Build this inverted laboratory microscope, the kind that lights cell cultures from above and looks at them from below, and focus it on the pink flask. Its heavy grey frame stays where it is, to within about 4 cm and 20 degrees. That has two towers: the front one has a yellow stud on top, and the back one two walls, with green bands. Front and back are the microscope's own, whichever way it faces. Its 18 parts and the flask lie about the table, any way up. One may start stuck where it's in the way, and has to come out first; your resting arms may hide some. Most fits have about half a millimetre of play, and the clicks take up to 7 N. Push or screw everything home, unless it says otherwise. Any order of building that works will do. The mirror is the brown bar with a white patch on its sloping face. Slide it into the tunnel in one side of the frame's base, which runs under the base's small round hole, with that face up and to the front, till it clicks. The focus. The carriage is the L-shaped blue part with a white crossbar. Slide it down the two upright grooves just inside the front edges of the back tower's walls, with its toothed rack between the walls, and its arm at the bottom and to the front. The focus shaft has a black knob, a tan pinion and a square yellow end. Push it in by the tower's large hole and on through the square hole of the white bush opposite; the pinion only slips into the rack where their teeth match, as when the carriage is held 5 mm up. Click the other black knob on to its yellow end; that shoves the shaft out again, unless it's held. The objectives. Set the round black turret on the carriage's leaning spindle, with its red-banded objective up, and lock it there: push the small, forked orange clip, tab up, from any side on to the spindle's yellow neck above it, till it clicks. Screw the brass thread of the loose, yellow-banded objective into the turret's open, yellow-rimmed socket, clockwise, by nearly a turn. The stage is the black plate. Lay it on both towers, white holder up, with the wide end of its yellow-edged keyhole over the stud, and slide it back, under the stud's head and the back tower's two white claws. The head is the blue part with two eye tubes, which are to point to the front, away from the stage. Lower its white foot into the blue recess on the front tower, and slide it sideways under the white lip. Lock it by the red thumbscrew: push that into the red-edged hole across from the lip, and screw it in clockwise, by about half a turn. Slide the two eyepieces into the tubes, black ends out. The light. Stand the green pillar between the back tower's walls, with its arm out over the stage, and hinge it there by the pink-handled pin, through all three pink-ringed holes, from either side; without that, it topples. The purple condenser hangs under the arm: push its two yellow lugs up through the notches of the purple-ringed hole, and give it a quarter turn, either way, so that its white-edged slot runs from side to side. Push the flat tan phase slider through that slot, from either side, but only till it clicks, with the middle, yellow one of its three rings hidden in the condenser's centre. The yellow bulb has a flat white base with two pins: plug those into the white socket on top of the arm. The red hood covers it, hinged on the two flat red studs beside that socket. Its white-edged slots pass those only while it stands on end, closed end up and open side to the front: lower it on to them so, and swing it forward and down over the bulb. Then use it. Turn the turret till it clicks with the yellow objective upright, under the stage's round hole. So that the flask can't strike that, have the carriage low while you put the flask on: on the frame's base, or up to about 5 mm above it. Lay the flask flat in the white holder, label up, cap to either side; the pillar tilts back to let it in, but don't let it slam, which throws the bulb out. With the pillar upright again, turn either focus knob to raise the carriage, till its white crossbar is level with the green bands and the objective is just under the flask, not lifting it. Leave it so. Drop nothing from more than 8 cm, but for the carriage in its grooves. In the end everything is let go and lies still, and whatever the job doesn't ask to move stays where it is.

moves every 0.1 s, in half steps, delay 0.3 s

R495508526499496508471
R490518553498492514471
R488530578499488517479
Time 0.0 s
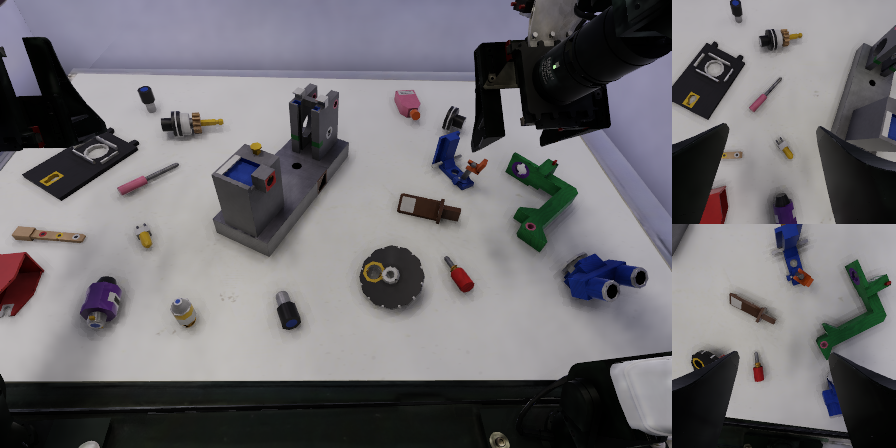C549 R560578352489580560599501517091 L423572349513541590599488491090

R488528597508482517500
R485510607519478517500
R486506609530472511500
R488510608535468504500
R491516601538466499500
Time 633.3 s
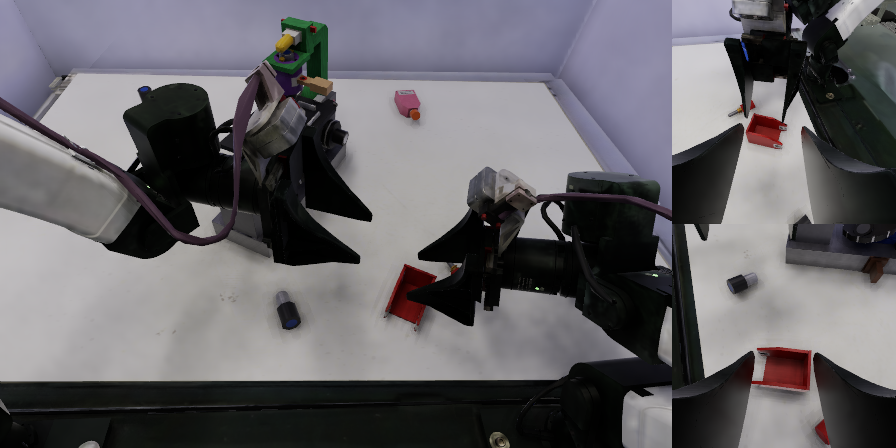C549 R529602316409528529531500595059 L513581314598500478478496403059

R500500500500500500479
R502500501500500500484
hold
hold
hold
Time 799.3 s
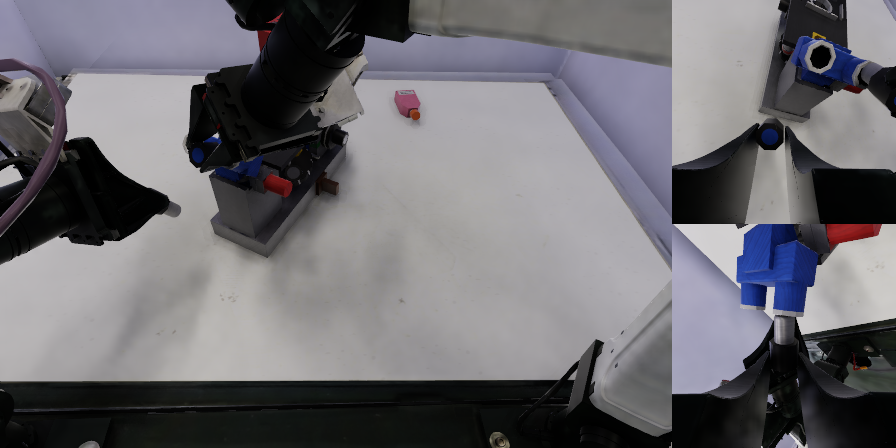C549 R469567328449580533545557431026 L451584331540530587590468470025

R501510498
R503510497
R503508497
R503510499
R503508499
R503508499
R503508499
R503506499
R504506500
R504502502
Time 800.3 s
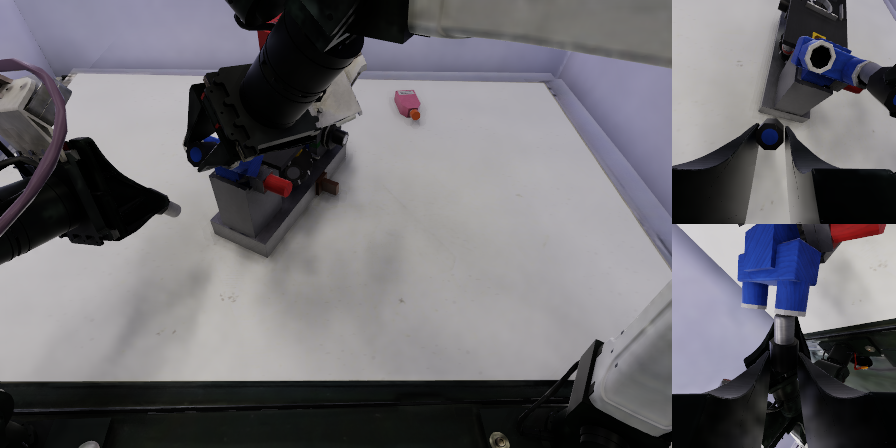C549 R469567328449579533545557432026 L451584331540530587590468470025

R502504501
hold
hold
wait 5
R501494498
R501494498
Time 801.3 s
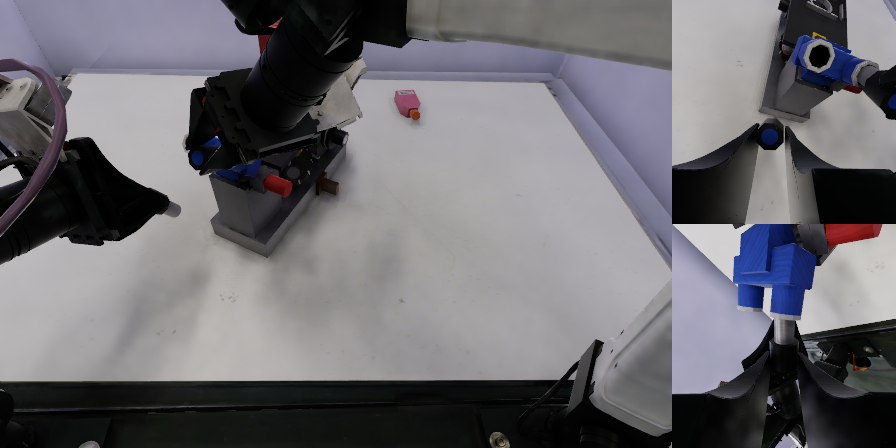C549 R469569328450580533546557431026 L451584331540530587590468470025

R502494501496500505490
R502494501491500507490
R504494502487498510490
R504492502482498512490
R503494503481498514490
R503496503479498513490
R503498503479498513490
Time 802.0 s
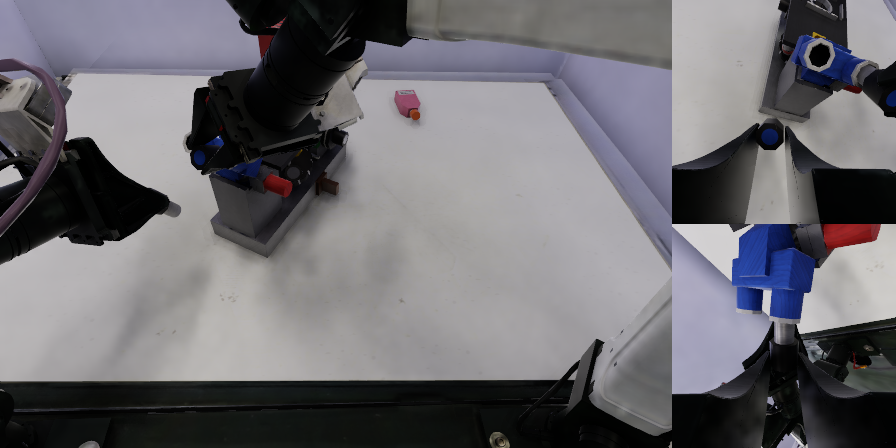C549 R470569329448580529545555429026 L451584331540530587590468470025

R503500503479498513490
R502502505482498512490
R501502507484500511490
R499504508488500508490
R501506509491502505490
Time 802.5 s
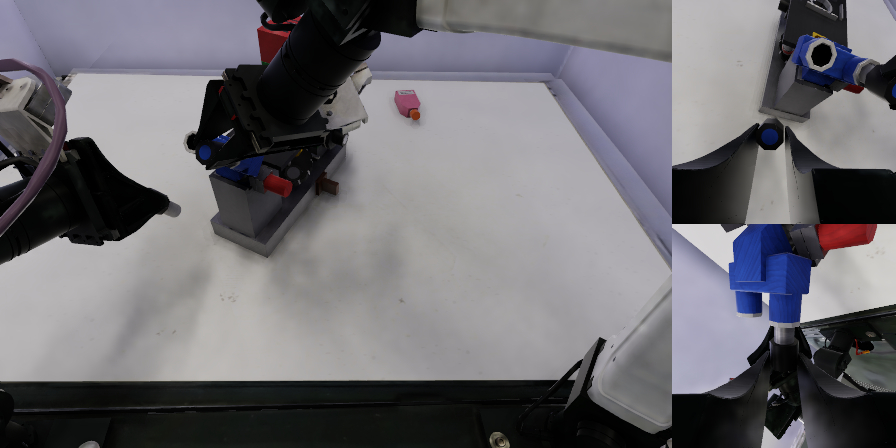C549 R471568330443579521543550425026 L451584331540530587590468470025

R501508509494502504490
R500508511
R502510512
R502510512
R502510512
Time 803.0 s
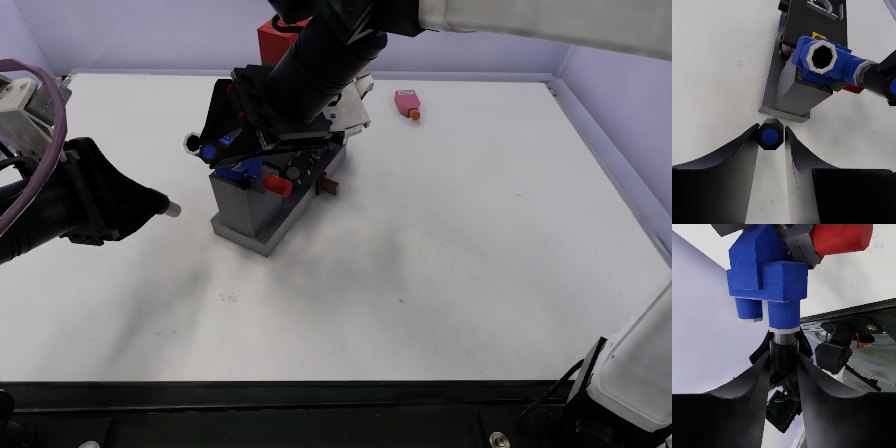C549 R471569330441579517542548423026 L451584331540530587590468470025

R502510512
R502508512
R502508510
R501508509
R501508509
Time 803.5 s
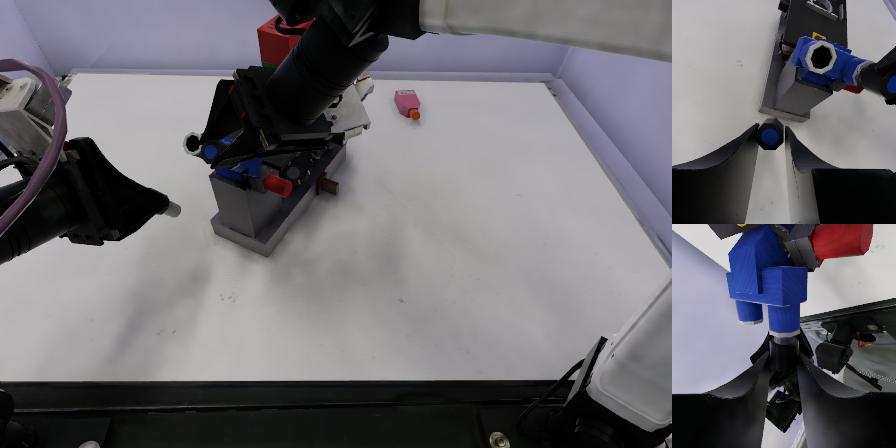C549 R471569331440579517541548423026 L451584331540530587590468470025

R501508509
R501506507
R500504504
hold
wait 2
R500500500502500501514 L494470499510506502490
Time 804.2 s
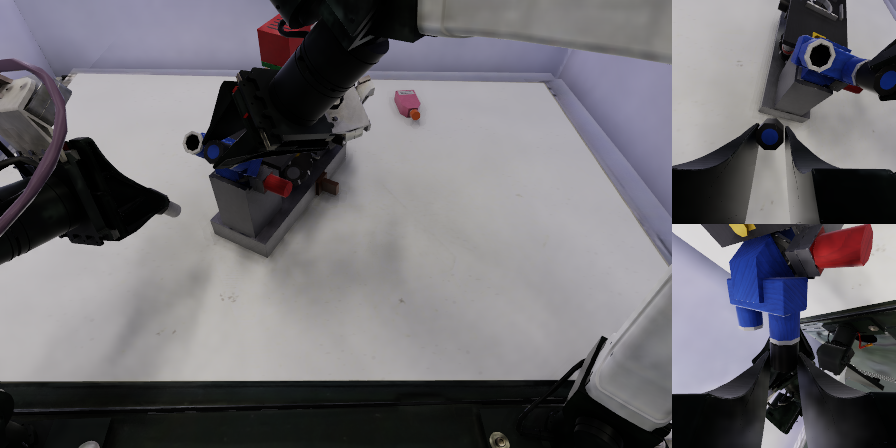C549 R472570332440579516541547422026 L451584331540530587590468470025

R500498500502500501512 L488440502519510502490
R500498500500500500512 L487412499528514506490
R497492497 L487390499535516509490
R494488493 L495398496535518511490
R499478491 L502402494539518515490
R507470490 L505408493542514518490
R514462488 L520416498547510518490
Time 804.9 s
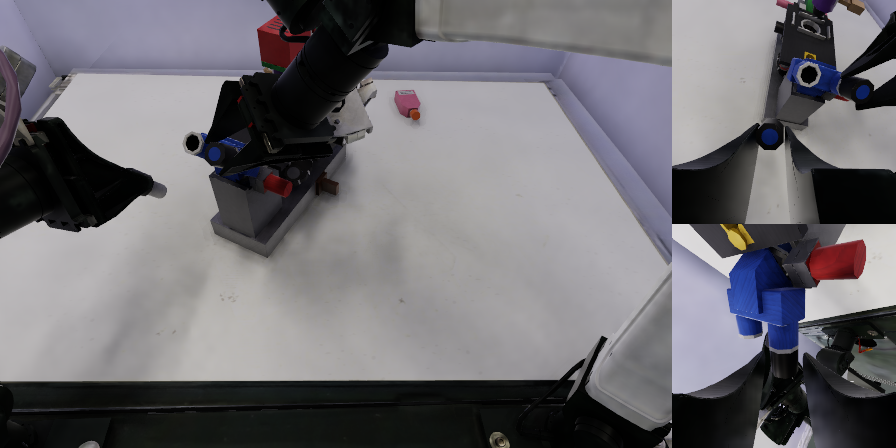C549 R472572333442580518541547422038 L449574331543520588589472464025

R521454487 L530412502552504516490
R526444485503496503500 L535424504549498508490
R528430481506494507500 L523440512544488504490
R526428476514486508500 L505462518533480499490
R523434471520480509500 L498484519525480498490
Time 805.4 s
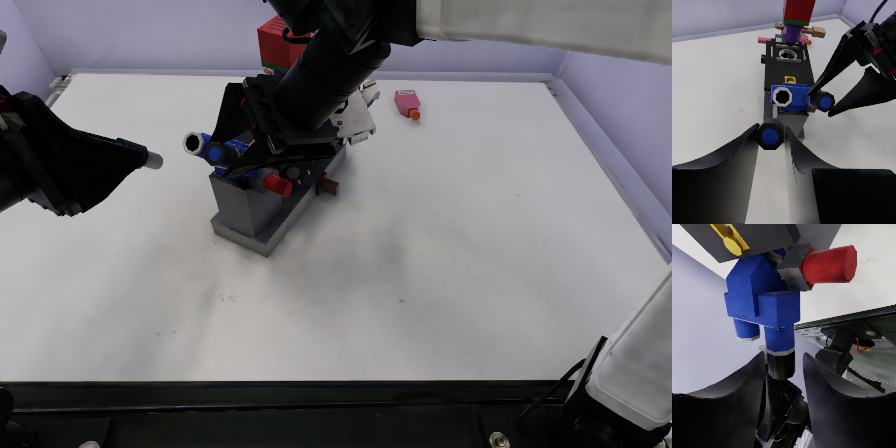C549 R474573333444581517541545420038 L455561328552504585585490448025

R518446469525474508500 L494498519518482499490
R516460468525472507500 L495506517513484499490
R514476467527470503500 L497512518509488499490
R512486468529468504500 L500514520509490499490
R509486469533466505500 L501514522506492501490
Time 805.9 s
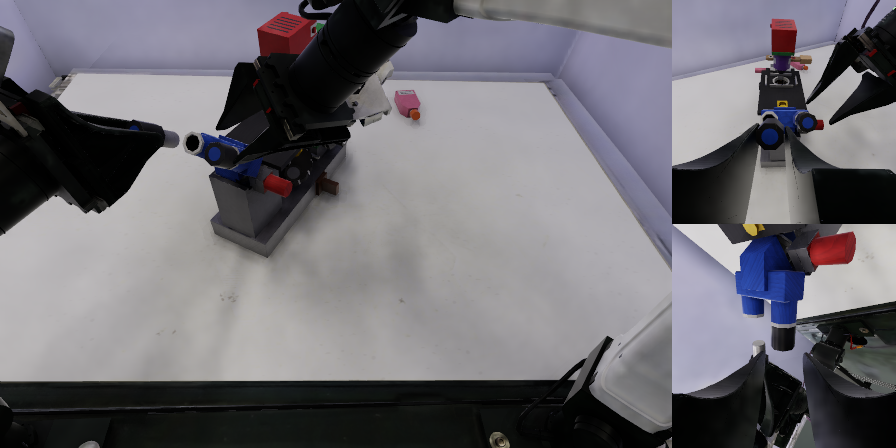C549 R477566331441578520544552427038 L458558329549492587587495451025

R508484471536466507500 L503512523506494501490
R506480472538466508500 L503506519506496501490
R505478474541466507500 L502502516507496499490
R503482473543464507500 L497500512507496499490
R504484471543464506500 L496498509507496499490
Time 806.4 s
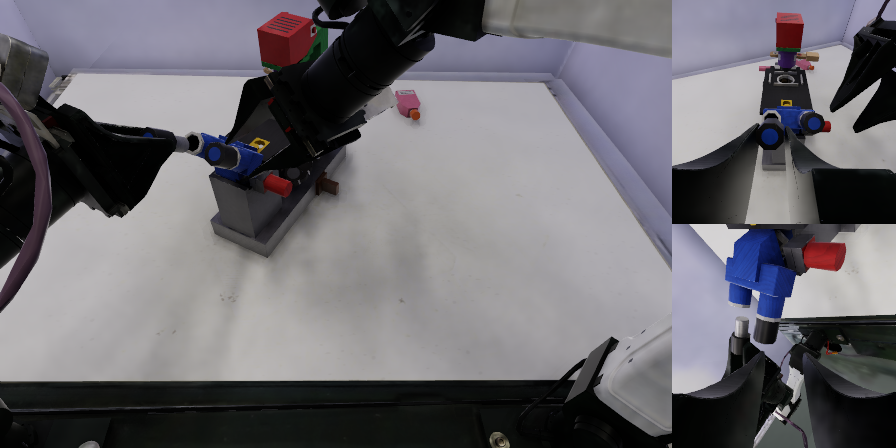C549 R481567328439576521555560442038 L459562332546491588588496454025

R503488473546462505500 L495498507506496501490
R504488476548462505500 L496498505
R501492478552460505500 L496500505
R502494481554460506500 L493504506
R497496486557458505500 L494504504
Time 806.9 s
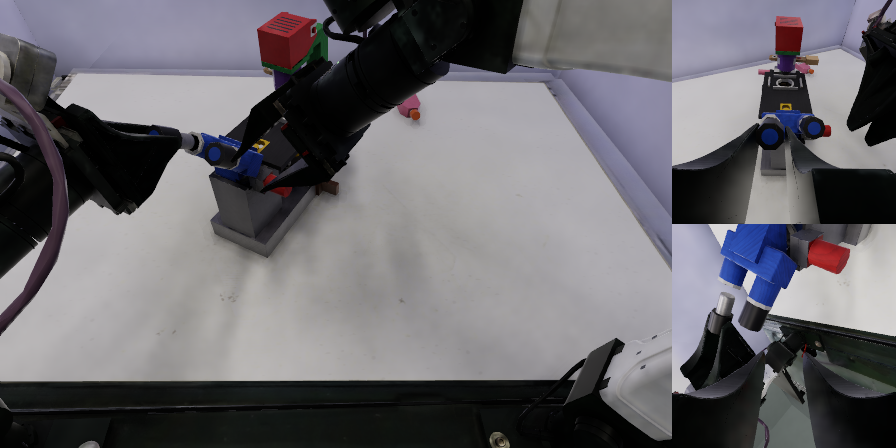C549 R483569324435572524564569466038 L460562333546489588588495454025

R494494489557458505500 L497504503
R490496493557458505500
R486498496557458505500
R483500499556458507500
R481498503551460507500
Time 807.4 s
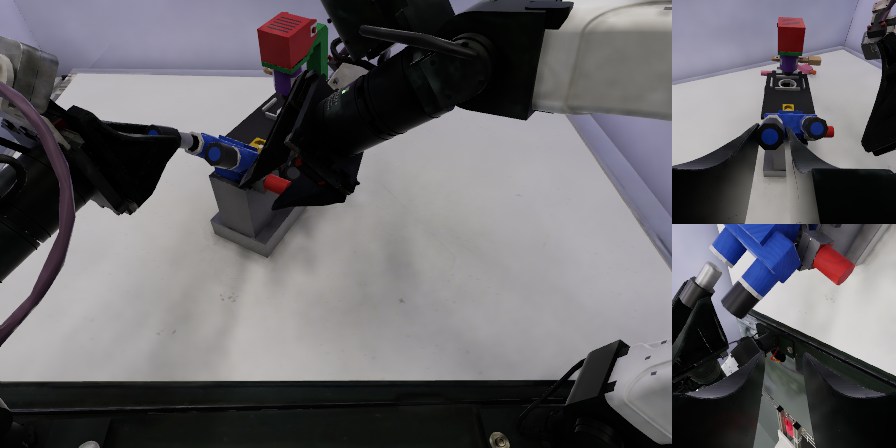C549 R484574321430566527569573502038 L459562333545488589589497455025

R481490503544468508500
R480486502537472510500
R478490499531474509500
R479494498527474507500
R480494496521478507500
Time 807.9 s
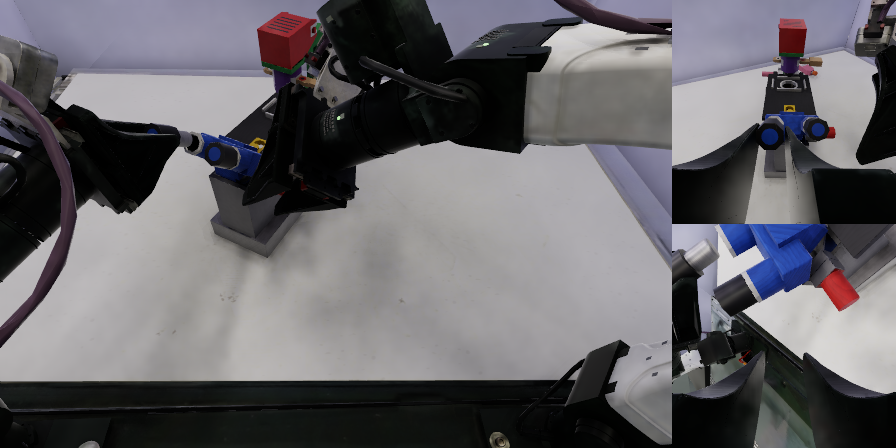C549 R484578323426561529567568528038 L459562333544488589589497455025

R480500496517480505500
R480504496517480505500
R483502495514482504500
R485498494511486505500
R488492493508488506500
